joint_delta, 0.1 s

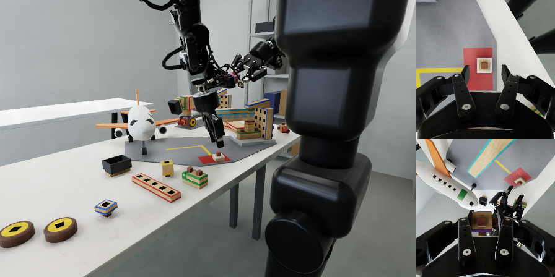R joints 114 -55 -52 113 58 15 -9, 339 -125 251, 31 70 -65, -92 4 -40, 43. L joints -95 -4 42 -68 115 -5 -35, 299 31 67, -14 -22 -96, -84 54 -1, 56. Camera -131 587 296, 62 -73 -29, -77 -64 0

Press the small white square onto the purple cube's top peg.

R500500500500500500500457 L503501499502500497501502
